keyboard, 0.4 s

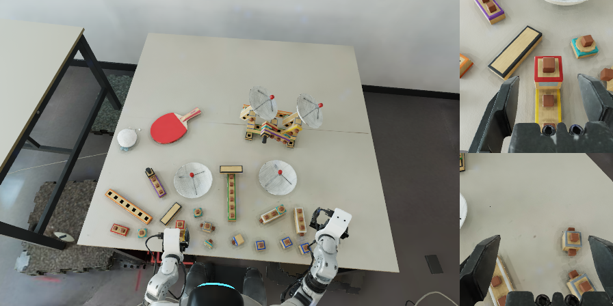R 359 901 238, 41 48 77, 88 1 -48, 84. L -176 985 204, 0 51 86, 100 -1 1, 57. Camera 1050, 1 88 47, 100 -1 0

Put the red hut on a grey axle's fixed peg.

L> f19 w15 e1
